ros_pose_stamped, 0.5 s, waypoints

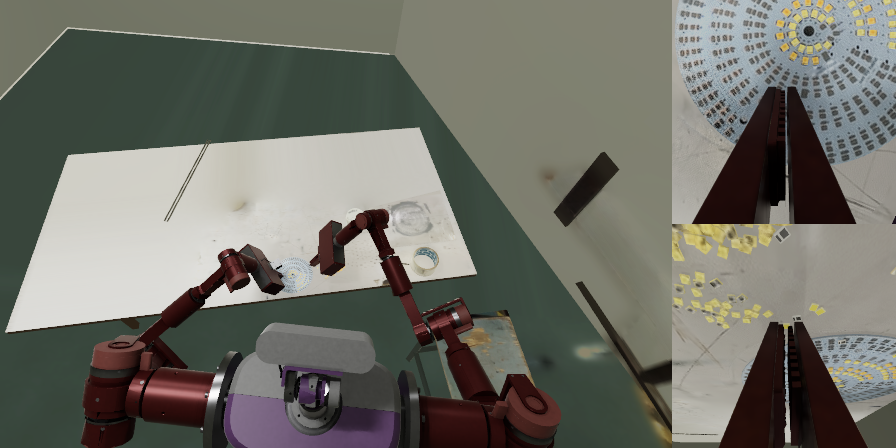R 515 77 17, -7 51 -86, -99 -15 -1, 1. L 450 189 18, 28 -33 -90, -77 -64 0, 0. Camera -92 -26 1171, 56 3 -83, 10 -99 3
right_pose: {position: {x: 0.5151, y: 0.0770, z: 0.0168}, orientation: {x: -0.733, y: 0.626, z: 0.199, w: 0.176}}
right_gripper: {position: 0.0011}
left_pose: {position: {x: 0.4501, y: 0.1893, z: 0.0176}, orientation: {x: 0.883, y: -0.413, z: 0.202, w: 0.093}}
left_gripper: {position: 0.0000}

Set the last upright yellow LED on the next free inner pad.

right_pose: {position: {x: 0.5158, y: 0.0772, z: 0.0279}, orientation: {x: -0.775, y: 0.574, z: 0.205, w: 0.164}}
right_gripper: {position: 0.0000}
left_pose: {position: {x: 0.4500, y: 0.1894, z: 0.0178}, orientation: {x: 0.883, y: -0.413, z: 0.202, w: 0.093}}
